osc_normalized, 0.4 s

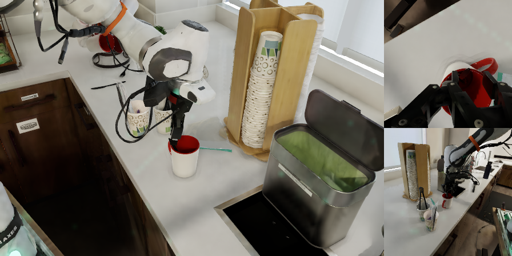R 497 -64 136, -11 12 -99, 71 70 0, 36. Camera -33 -613 749, 59 53 -61, 68 -73 1

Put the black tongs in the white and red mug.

[0.109, 0.110, 0.357, -0.025, -0.030, -0.001, 0.02]
